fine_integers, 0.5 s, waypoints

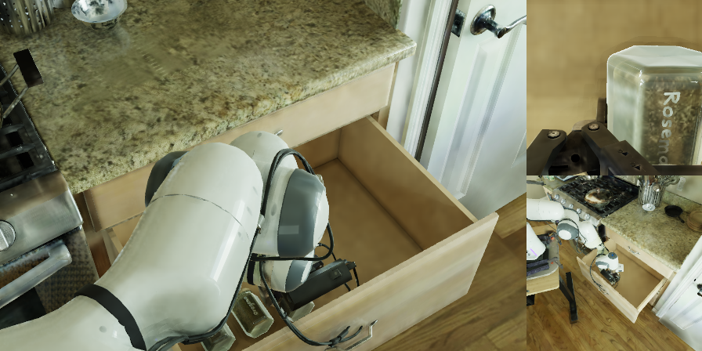R 544 -182 -385, 0 -3 -100, -50 87 -3, 66. Camera -213 -115 852, 67 -1 -74, -1 -100 0
54391,-18236,-38515,8053,-30287,473,6607

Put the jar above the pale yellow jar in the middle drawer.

55593,-17940,-40593,8090,-30375,70,2555
